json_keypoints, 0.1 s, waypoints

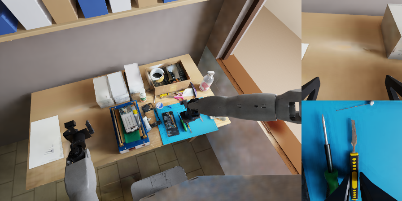R 408 -269 18, 1 1 -100, -2 -100 -1, 14. L 549 338 121, 89 6 -44, 7 -100 0, 89. Base. Head -18 62. Camera 178 37 915, 43 -14 -89, -32 -95 -1
{"right": {"points": [407.2, -270.2, 138.0, 408.5, -252.0, 18.1, 407.8, -286.3, 17.8]}, "left": {"points": [441.1, 330.6, 174.1, 552.3, 283.3, 121.1, 544.8, 392.3, 120.8]}, "base": [0.0, 0.0, 0.000], "head": [-0.317, 1.086]}

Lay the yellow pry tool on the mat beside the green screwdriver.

{"right": {"points": [408.9, -270.8, 138.3, 408.3, -248.5, 18.4, 407.7, -291.2, 18.1]}, "left": {"points": [440.8, 330.2, 173.8, 552.2, 283.2, 121.2, 544.7, 392.2, 121.3]}, "base": [-0.2, -0.3, 0.001], "head": [-0.317, 1.090]}
